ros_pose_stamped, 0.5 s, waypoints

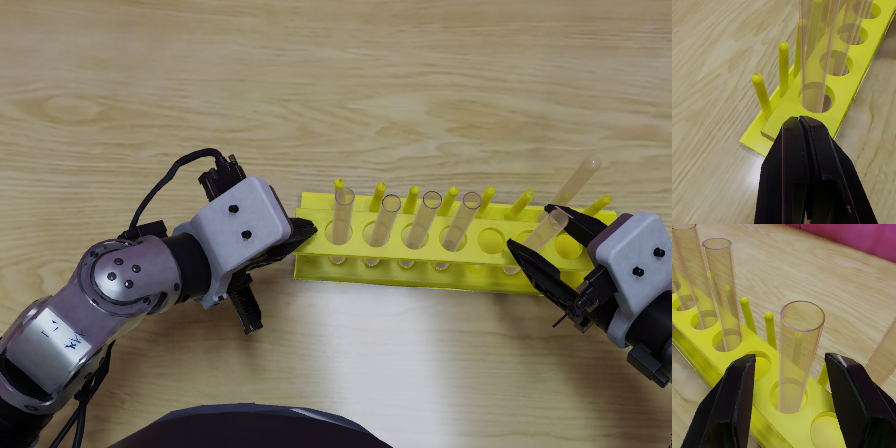R 270 -168 112, 67 64 -38, 67 -74 -5, 38. L 268 21 95, 40 -74 -54, -88 -47 -2, 0. Camera 111 -11 715, 26 1 -97, 4 -100 0
right_pose: {position: {x: 0.2699, y: -0.1677, z: 0.1121}, orientation: {x: -0.779, y: -0.286, z: -0.512, w: 0.222}}
right_gripper: {position: 0.0379}
left_pose: {position: {x: 0.2677, y: 0.0213, z: 0.0952}, orientation: {x: 0.750, y: -0.458, z: 0.414, w: 0.237}}
left_gripper: {position: 0.0000}

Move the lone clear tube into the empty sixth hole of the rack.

right_pose: {position: {x: 0.2646, y: -0.1721, z: 0.1195}, orientation: {x: -0.771, y: -0.293, z: -0.521, w: 0.220}}
right_gripper: {position: 0.0391}
left_pose: {position: {x: 0.2653, y: 0.0216, z: 0.0975}, orientation: {x: 0.757, y: -0.456, z: 0.403, w: 0.239}}
